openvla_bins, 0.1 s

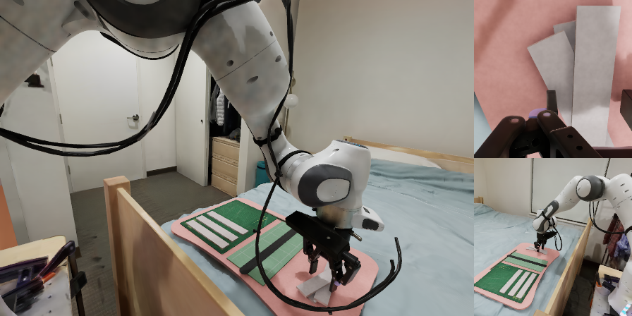R 215 301 522, -6 96 26, -51 -25 82, 55. Camera 458, 7 -96 -26

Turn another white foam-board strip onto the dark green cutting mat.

128 128 128 128 128 128 45
